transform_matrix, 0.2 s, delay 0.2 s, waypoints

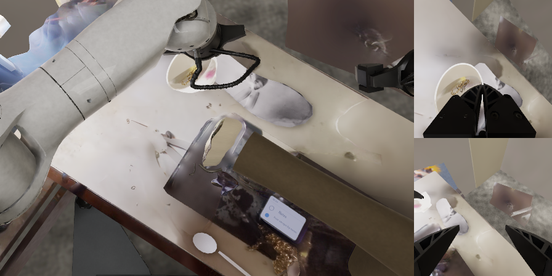R 464 -322 213, 54 14 -83, 23 -97 -1, 89. L 539 -36 106, 22 -22 -95, 15 -95 26, 5. Camera 159 -3 861, 27 -3 -96, 0 -100 3
right matrix: 0.807 0.230 0.545 0.464 0.185 -0.973 0.137 -0.322 0.561 -0.010 -0.827 0.213; gripper: 0.089
left matrix: 0.964 0.146 0.223 0.539 0.196 -0.955 -0.224 -0.036 0.180 0.260 -0.949 0.106; gripper: 0.005

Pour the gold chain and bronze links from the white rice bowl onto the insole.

left matrix: 0.958 0.214 0.191 0.528 0.262 -0.922 -0.284 -0.096 0.115 0.322 -0.940 0.107; gripper: 0.000
